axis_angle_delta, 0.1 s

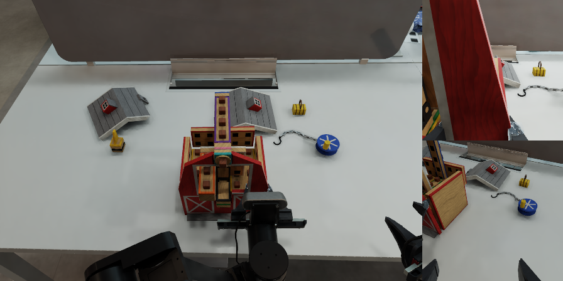R 240 -302 215, 84 44 -31, 46 -89 -1, 60. L 346 -74 118, 100 1 3, 1 -100 1, 44. Camera -1 -1 701, 64 4 -77, 2 -100 -3

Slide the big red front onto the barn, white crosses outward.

right position: 0.0 0.0 0.0; rotation: -0.06 0.74 -0.67 0.1; gripper: 6.0
left position: 0.8 0.0 0.0; rotation: -0.48 -0.50 -0.72 0.2; gripper: 0.0
